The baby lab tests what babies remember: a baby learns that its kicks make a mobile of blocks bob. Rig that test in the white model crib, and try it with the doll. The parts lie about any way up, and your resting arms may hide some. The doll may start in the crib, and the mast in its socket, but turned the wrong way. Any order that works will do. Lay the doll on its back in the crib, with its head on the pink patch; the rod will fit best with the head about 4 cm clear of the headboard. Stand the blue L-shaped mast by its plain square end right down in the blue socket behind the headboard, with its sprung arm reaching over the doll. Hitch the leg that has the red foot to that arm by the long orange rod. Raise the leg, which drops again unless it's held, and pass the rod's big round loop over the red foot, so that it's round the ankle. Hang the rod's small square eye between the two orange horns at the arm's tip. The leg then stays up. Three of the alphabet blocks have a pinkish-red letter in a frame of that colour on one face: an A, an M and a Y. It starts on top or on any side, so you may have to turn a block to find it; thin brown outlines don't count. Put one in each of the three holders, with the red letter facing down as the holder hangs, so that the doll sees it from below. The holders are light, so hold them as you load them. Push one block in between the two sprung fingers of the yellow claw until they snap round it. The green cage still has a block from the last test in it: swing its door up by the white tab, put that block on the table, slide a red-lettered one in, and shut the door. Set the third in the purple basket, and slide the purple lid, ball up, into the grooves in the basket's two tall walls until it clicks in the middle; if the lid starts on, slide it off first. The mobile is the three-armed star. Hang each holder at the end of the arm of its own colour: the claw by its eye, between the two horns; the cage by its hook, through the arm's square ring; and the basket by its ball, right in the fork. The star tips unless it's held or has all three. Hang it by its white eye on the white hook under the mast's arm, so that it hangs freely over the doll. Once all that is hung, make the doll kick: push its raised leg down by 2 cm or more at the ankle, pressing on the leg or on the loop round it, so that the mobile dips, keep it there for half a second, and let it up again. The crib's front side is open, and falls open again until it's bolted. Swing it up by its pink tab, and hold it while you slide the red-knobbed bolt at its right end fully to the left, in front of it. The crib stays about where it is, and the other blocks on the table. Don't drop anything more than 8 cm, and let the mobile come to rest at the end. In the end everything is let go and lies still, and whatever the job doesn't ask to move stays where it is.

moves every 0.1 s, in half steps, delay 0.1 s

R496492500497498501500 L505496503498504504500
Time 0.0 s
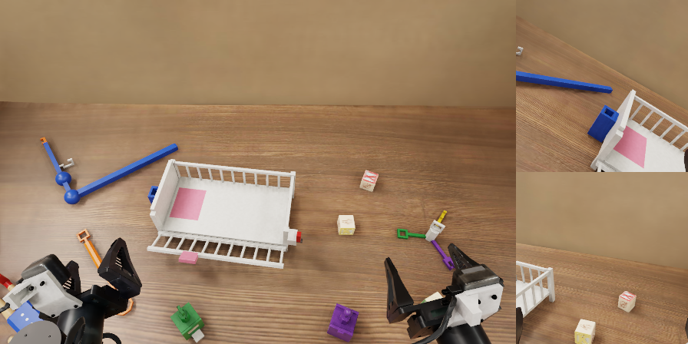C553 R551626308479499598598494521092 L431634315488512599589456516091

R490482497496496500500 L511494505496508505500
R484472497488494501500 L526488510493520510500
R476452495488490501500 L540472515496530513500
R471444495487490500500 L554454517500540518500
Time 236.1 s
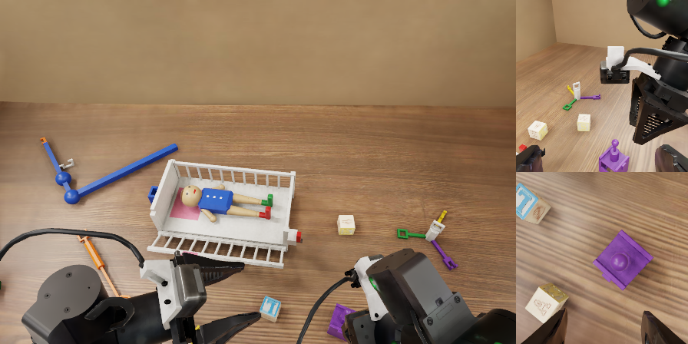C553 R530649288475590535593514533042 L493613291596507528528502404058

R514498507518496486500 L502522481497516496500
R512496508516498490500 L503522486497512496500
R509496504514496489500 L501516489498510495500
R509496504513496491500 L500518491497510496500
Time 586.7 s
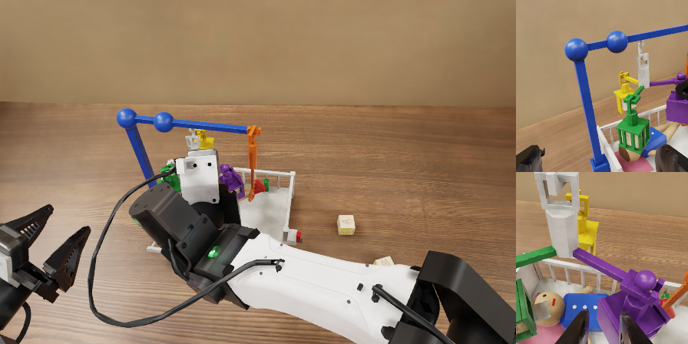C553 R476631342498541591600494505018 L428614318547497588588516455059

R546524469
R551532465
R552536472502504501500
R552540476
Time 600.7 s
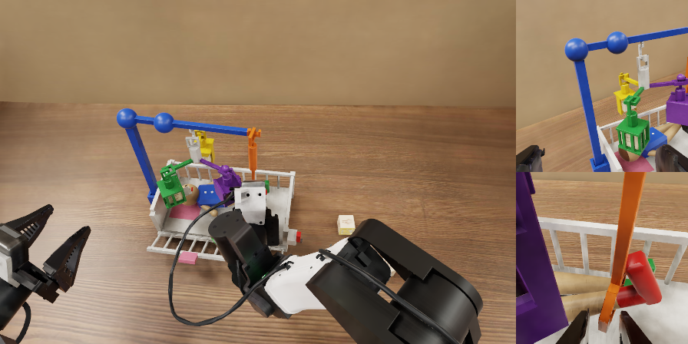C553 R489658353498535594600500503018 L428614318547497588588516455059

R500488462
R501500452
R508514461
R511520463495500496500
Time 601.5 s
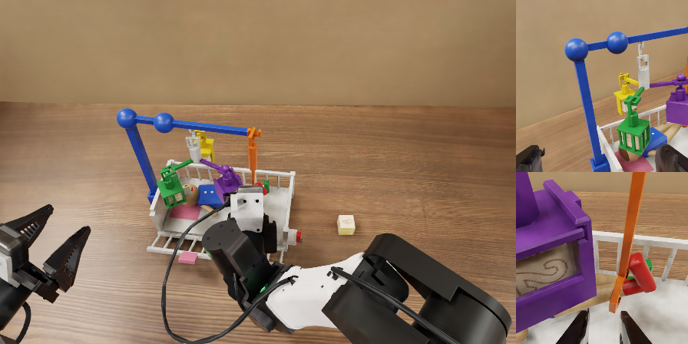C553 R488653347496533594600501504018 L428614318547497588588516455059

R510522469495502496500
R510522469495502496500
R510520469494502495500
R511520472494502495500
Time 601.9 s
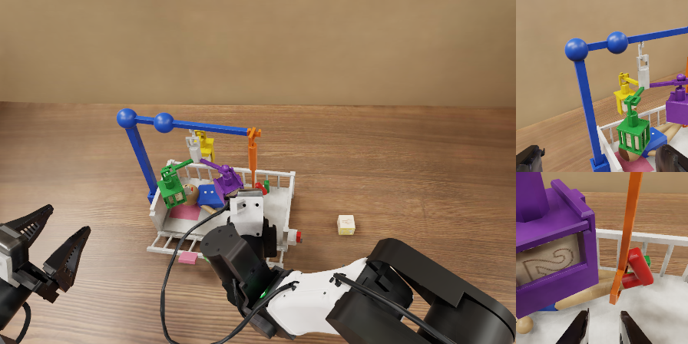C553 R488653344496533594600501504018 L428614318547497588588516455059

R511520477
R511522481
R512526484495502496500
R511526483495500496500
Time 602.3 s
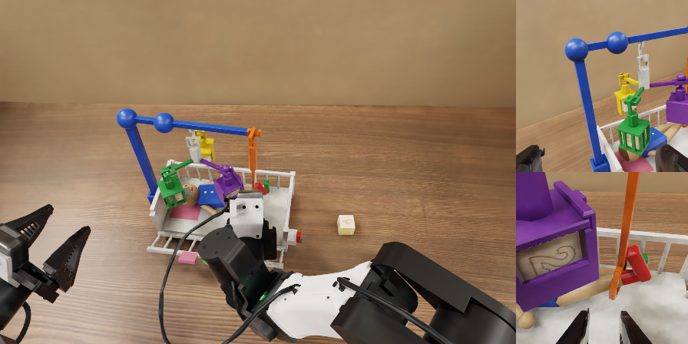C553 R488652344497533594600501503018 L428614318547497588588516455059

R511526483495500496500
R506520487
R503510495
R503506499
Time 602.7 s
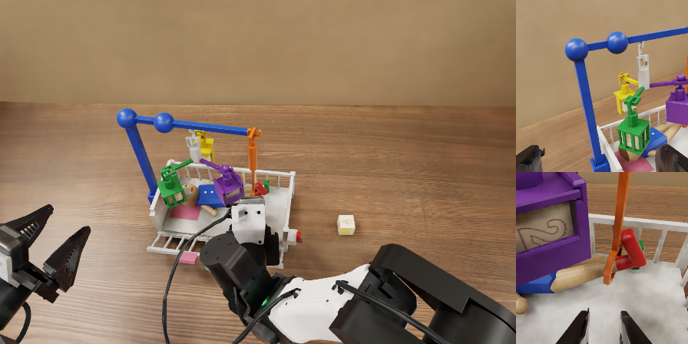C553 R489654342497535594600500503018 L428614318547497588588516455059

R503506499
R501504498
R500504500
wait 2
R504484495499500502508 L515496496502498505492
R510466489500500504508 L529492492503498512492
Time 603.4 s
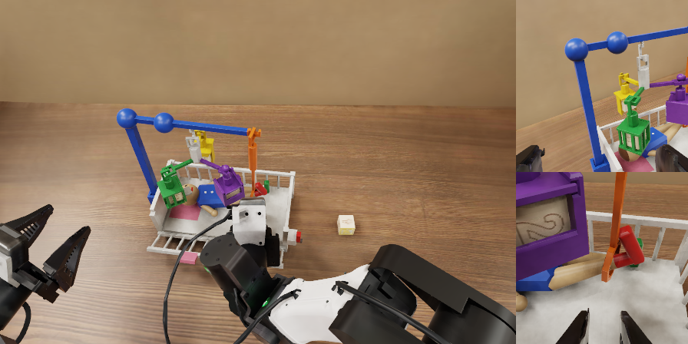C553 R489655341498535594600500503021 L428615318547498588588513454056

R521442479497498505505 L544508492496494513500
R527422473498498508500 L548526497490488515500
R532430471496498509500 L541540502485482517500
R532450471492498507500 L532550507482478518500
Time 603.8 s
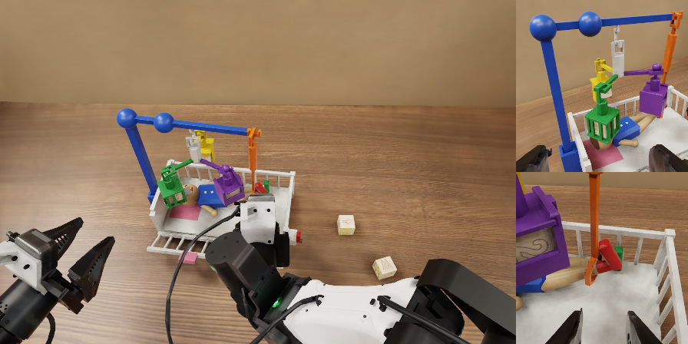C553 R495644336498537593600500502025 L441621315548509587587508452052

R527472476489498504500 L517550511480476515500
R526484475487498505500 L513560511474474512500
R527488471487496505500 L513574511467472508500
R523492476488496506500 L508564511471474508500
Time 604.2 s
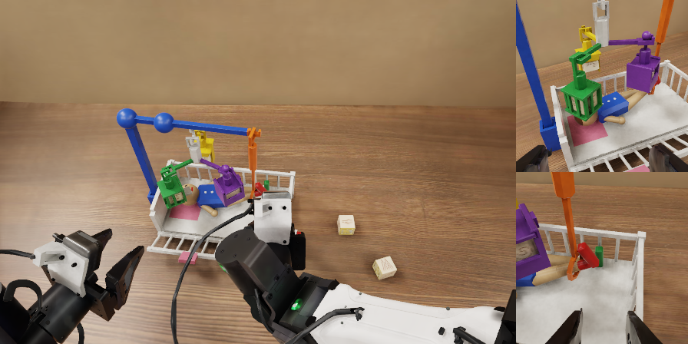C553 R500641332499543590600499502025 L447629316543522587589507454052

R522496477489496504500 L505574509468468507500
R523502476488498503500 L506582505462466506500
R519504478488498503500 L501576503464468505500
R519504480489498504500 L494574504466464506500
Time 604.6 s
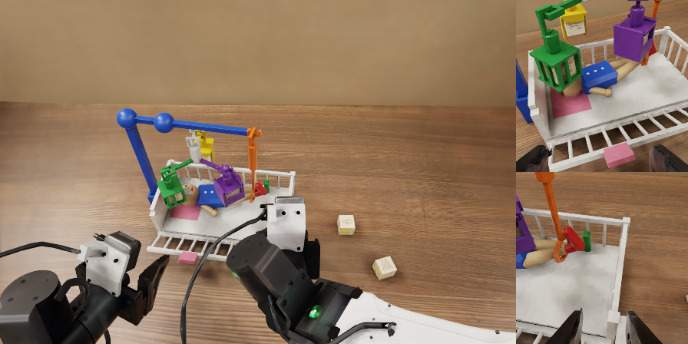C553 R505641327499548588600499502025 L454639316536540584591502460052

R519508478489498504500 L496570503467464508500
R517508484490498502500 L493558501475470506500
R514508485490498502500 L488548503479468506500
R515512483490496502500 L494536504484470506500
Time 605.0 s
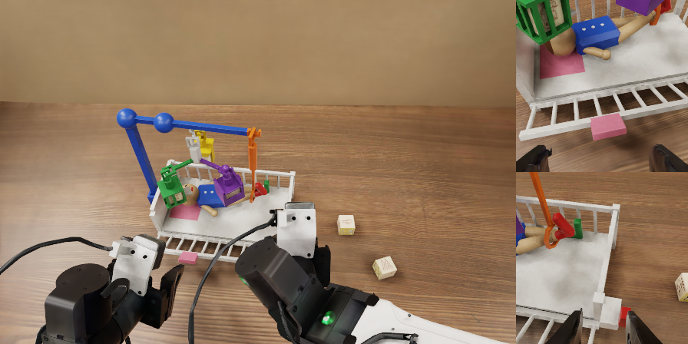C553 R507641325499551586600499502025 L456647315527552581595501468052

R513512486492498503500 L496530503488476503500
R512512488492498503500 L496518505492476503500
R512512488492498503500 L499508506496480500500
R512512488493498501500 L501506507496482500500
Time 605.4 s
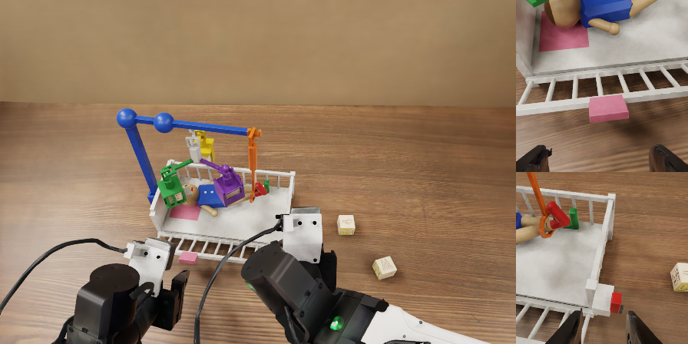C553 R509643322498553585600499503025 L457654314520560578597502474052

R511510492493498501500 L502500510499484497500
R511512492493498501500 L504494511499486497500
R511512492493498501500 L506492510499486497500
R512512490493500501500 L510490512500486496500
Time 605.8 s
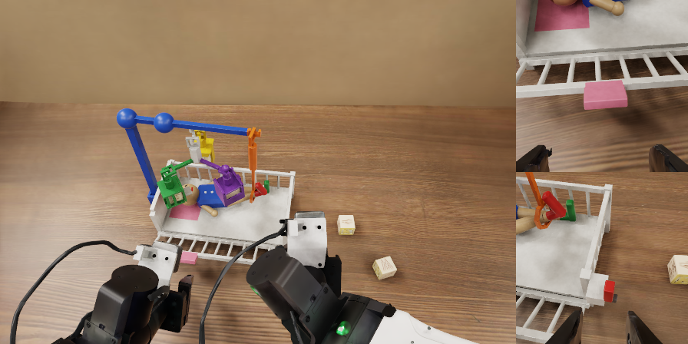C553 R511644320498555584600499503025 L458658313515565575598502479052

R512512490491500500500 L511486514503486495500
R510510494492500503500 L508482515505486494500
R506508496494498504500 L504478515507488495500
R505506498 L502476514507492495500
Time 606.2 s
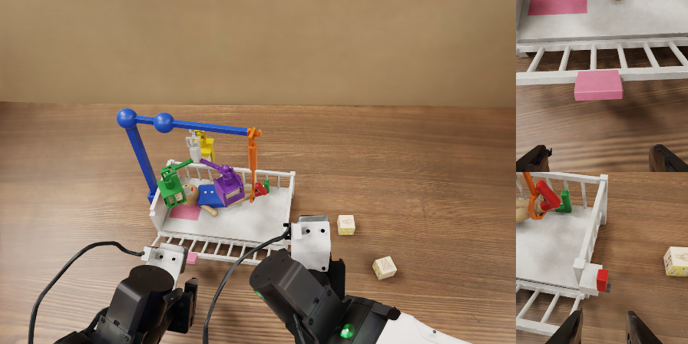C553 R512645319498556583600499503025 L459660313512567573598502482052

R504506500 L504474515507494495500
R502504501 L504474515506494496500
R504504502 L504474515506496496500
L504482511505496498500
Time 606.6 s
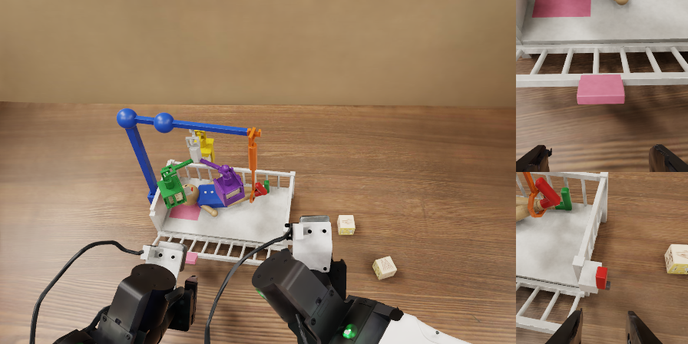C553 R512645319497557582600500503025 L459657314512565575599501484052

L500492504
L501496503
hold
hold
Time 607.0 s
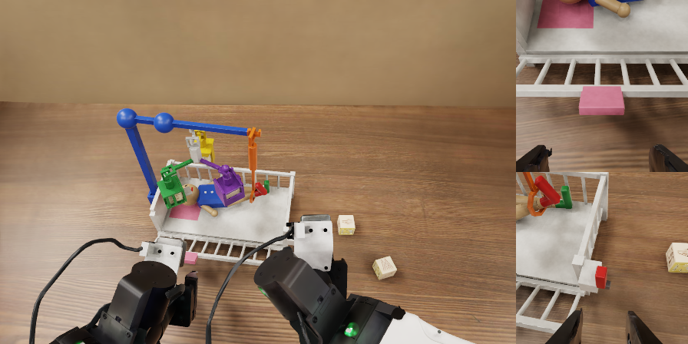C553 R512645319497558581600500504025 L459657315511564576599501485052

hold
hold
R503512508500502496500 L497518505495500502500
R503524517498502495500 L493536510491498505500
R501526516496502494500 L492534507491500505500
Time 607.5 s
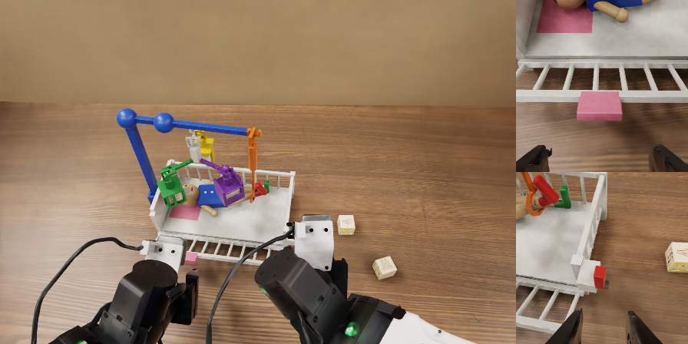C553 R512646320497558582600501503025 L460657317511564576599500486052

R498530521497498492500 L495532511492502503500
R492524525 L500522518498504499500
R493520523500496496500 L501524512497506501500
R493522519498496495500 L501524507495506502500
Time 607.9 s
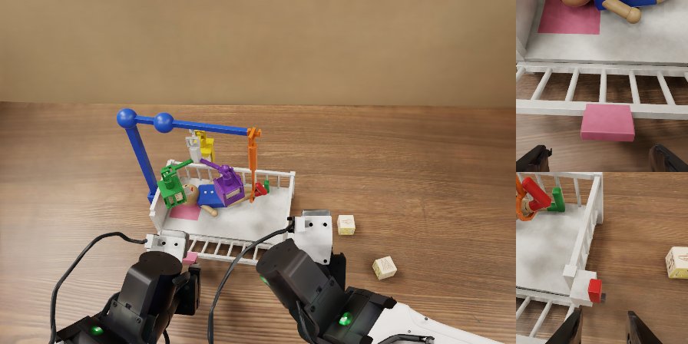C553 R513649324499558582600500502025 L459660321509564576599501488052

R493518519 L500524504495506502500
R494520517 L500524504495506502500
R492516516499496497500 L502518505497506501500
R491510518 L504514506500506500500
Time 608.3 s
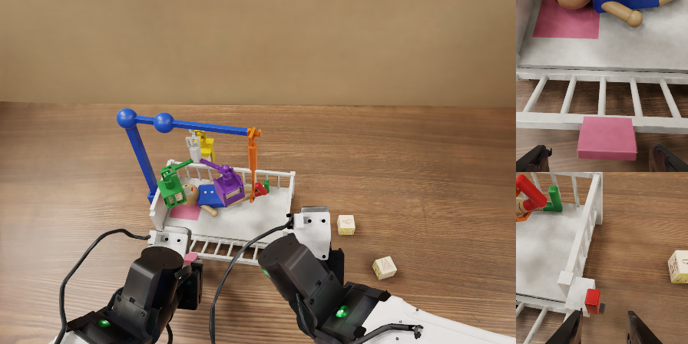C553 R513650326498558582600500502025 L460661323509564577599500488052

R491510518501496498500 L503512508500506500500
R490510515 L500514504497506501500
R490510511 L499514497496506503500
R492508507 L500510496497506501500
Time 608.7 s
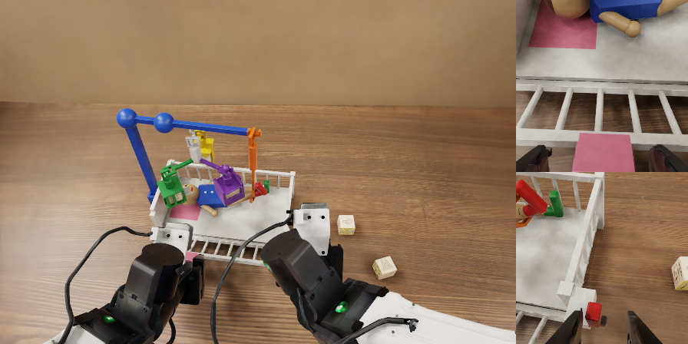C553 R513651328498558582600500503025 L460662325510562578599499488052

R492506507 L498510495497506501500
R492506507 L499510493496506503500
R492506507 L497512492495506502500
R493502505 L497512492495504502500
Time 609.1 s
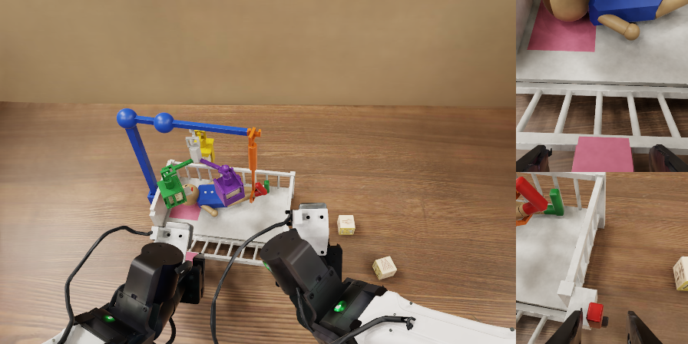C553 R512652328498558581600499504025 L461661325511562578599499487052

R493496505 L497512492
R493494505 L499510493
R495492506 L497510492
R496492505 L496508494
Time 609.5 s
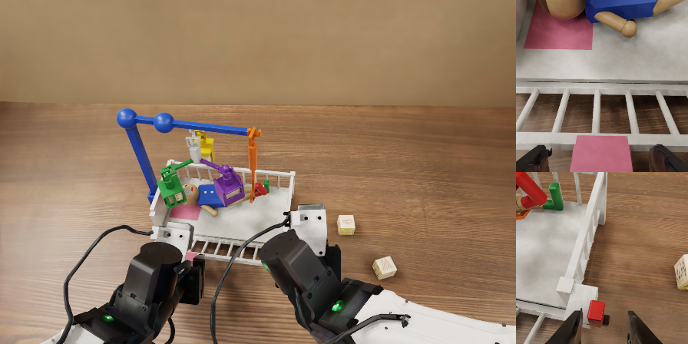C553 R512652328498558581600498504025 L461662325512563577599499486052

R496492503 L498506495
R497496501 L497506496
L497504496
L497504496
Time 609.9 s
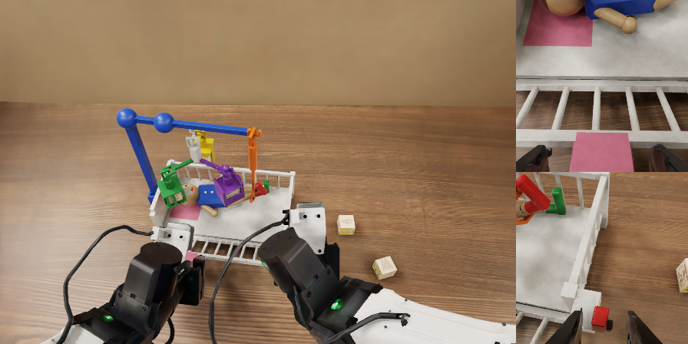C553 R512652329498558582600499504025 L461662325511563577599500486052

L497504496
L497504496
L497504496
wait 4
L500498500502500501495
L500498500503500499495
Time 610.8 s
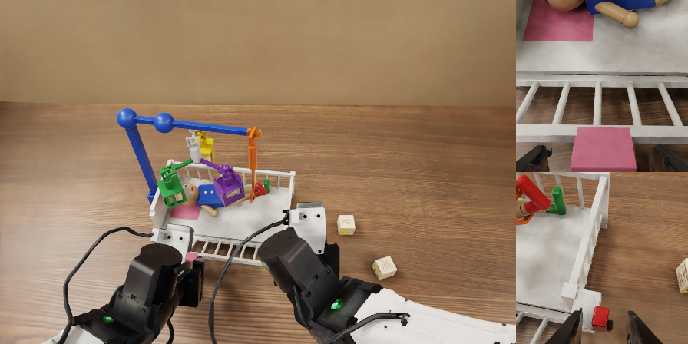C553 R512652329498558582600499504025 L460663324511564576599500486049

L502498501501500498495
L503496504503502499495
L503494504503502499495
L503494504503500499495
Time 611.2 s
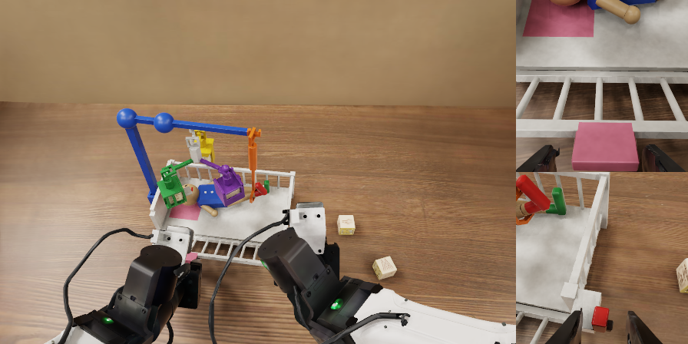C553 R512652329498558582600499504025 L460663324511564576599500486042

L501496503502500501495
L501498503500500500495
L501498503500500500495
L502498501500500500495
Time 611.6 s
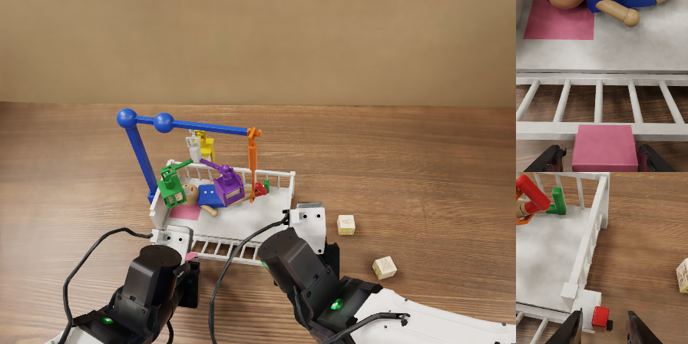C553 R512652329498558582600499504025 L460663324512564576599499485035

L501498503500500500495
L501498503502500501495
L498498504502500501495
L498498504502500501495
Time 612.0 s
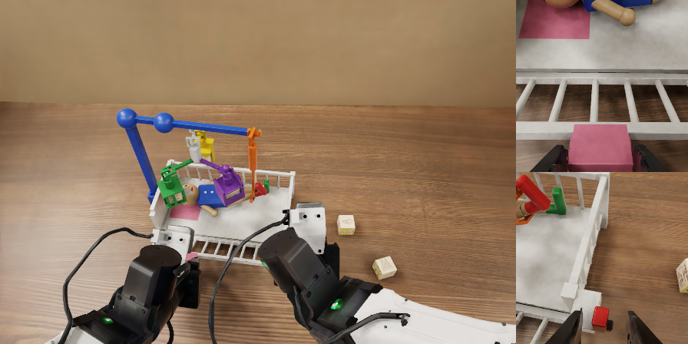C553 R512652329498558582600499504025 L461663324513564576599499485032

L499498502502500501495
L499498502502500501508
hold
L503476517503498499500
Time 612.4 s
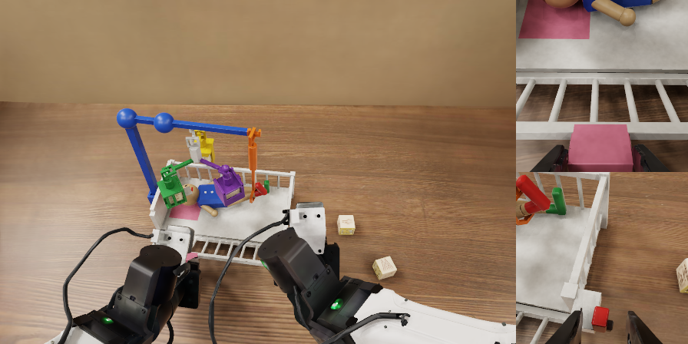C553 R512652329498558582600499504025 L461663324513564576599499485032

R500498500501500503500 L508454530506498496500
L509444540504498497500
L510438547504498497500
L511434556505498498500
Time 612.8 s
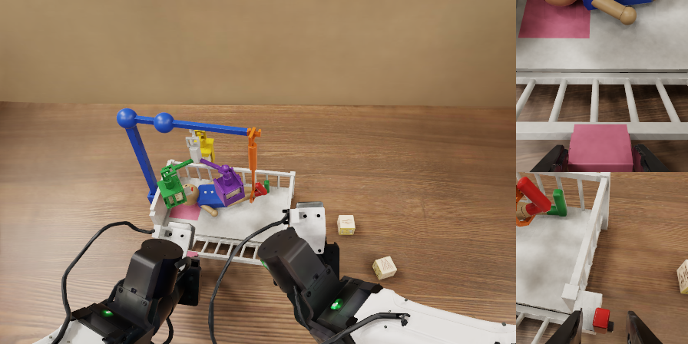C553 R511652329497557582600499504025 L461662325512568573599499485032

L512434562505500498500
L511452556501500498500
L510466549498500499500
L509476542496500500500
